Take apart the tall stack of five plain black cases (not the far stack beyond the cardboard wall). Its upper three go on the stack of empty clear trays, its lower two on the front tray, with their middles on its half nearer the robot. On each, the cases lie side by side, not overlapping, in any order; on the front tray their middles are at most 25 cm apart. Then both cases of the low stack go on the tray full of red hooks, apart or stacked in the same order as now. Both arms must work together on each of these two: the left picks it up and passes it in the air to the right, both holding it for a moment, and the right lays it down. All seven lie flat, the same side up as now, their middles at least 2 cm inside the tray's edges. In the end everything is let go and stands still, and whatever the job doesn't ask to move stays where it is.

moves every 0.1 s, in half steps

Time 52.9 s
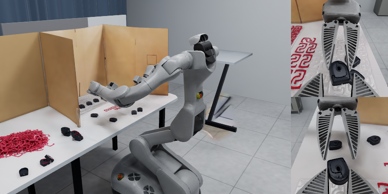C520 R467682724448557436423501564037e594630754 L462680717548556567581501441054e470613591 E500527

R486486594500528500500 L453492462499462498500e512464407
R465502616502540499500 L442504468496446501500
R456514623500546497500 L455522471494440499500
R451514624499548498500 L468536469494442495500
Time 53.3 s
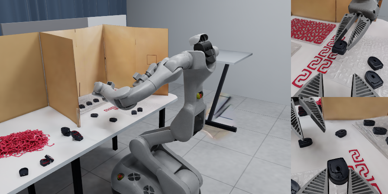C520 R460682747433557453443501582037e596629755 L449677714519555581597502476055e475608573 E500527

R452516621500548500500 L473540473494442495500
R450514619500546500500 L472540475495442496500
R449514618499546498500 L478538476496442495500
R448512619499546498500 L478538479496442495500
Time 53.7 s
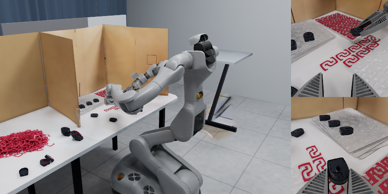C520 R450685772421558478474501596037e593631753 L438680711482555581598501520055e483612564 E500527

R445508619500546500500 L478536484496444495500e542578497
R445506619498546501500 L478530486498444494500e544598517
R446510613498546501500 L481532491500442493500
R446512610498544501500 L478528494501442494500
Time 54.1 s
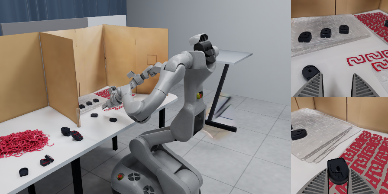C520 R440688797419558505506501600037e582632749 L428685706450557566580502560055e490628569 E500527

R458518579498532501500 L476524498502444496500
R467522556501522502500 L473524497502444496500
R481526531501512502500 L466524497503444498500
R488528511 L463522500503444498500e567582620
